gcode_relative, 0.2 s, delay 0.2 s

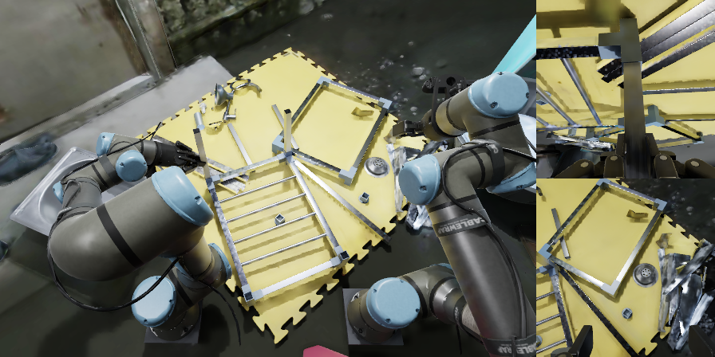R 369 -366 435, 48 0 -88, -1 -100 0, 87. L 468 249 180, 27 -71 -65, 94 35 1, 21. Camera -161 -1 1072, 53 2 -85, 1 -100 -1

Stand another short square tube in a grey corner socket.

T1 G91 G1 X0.0 Y0.0 Z0.0 A0.0 B0.0 C0.0 S87.6
T2 G91 G1 X-0.6 Y-0.7 Z-2.1 A0.0 B0.0 C0.0 S0.5
